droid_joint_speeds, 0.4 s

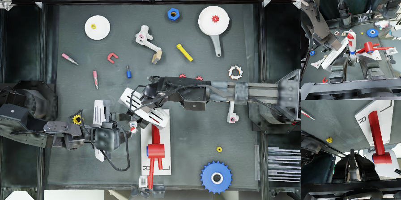R joints -6 17 -3 32 53 103, -54 63 160, -39 42 -82, -57 -81 -15, 14. L joints -16 -18 32 38 27 -40, -57 51 235, 6 -81 -59, -99 1 -11, 24. Camera -21 -3 832, 6 1 -100, 0 -100 -1

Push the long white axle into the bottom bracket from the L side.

[0.00, 0.00, 0.00, 0.00, 0.00, 0.00, 1.00, -0.02, 0.01, 0.00, 0.05, 0.02, -0.05, 1.00]
